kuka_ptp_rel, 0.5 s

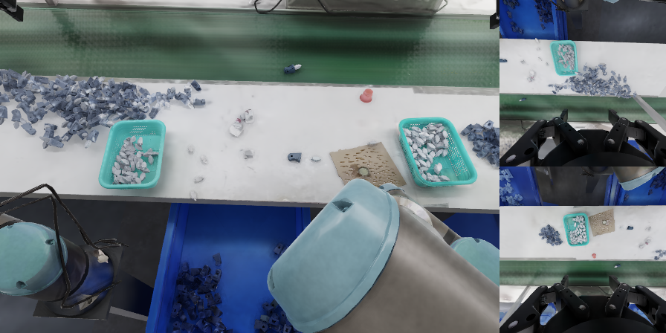R joints 44 -128 111 -95 -70 -42, 369 -448 428, 48 -1 -88, 0 100 -1, 88. L joints 73 -127 112 -102 -81 -16, 368 455 425, 47 2 -88, -2 100 1, 88. Camera -118 -16 750, 51 3 -86, 4 -100 -1

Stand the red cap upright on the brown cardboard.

R: PTP_REL {A1 8.14, A2 14.15, A3 -1.80, A4 -7.63, A5 -4.53, A6 7.41}
